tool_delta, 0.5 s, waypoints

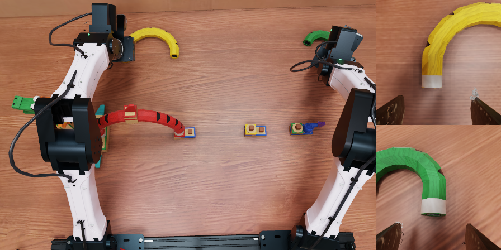R 432 850 519, 40 72 57, 83 -2 -56, 53. L -209 816 533, 2 86 51, 100 -2 0, 55. Camera 908, -1 94 34, 100 1 0

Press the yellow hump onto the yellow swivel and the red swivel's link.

R506498500502502501501 L496492511502498500499
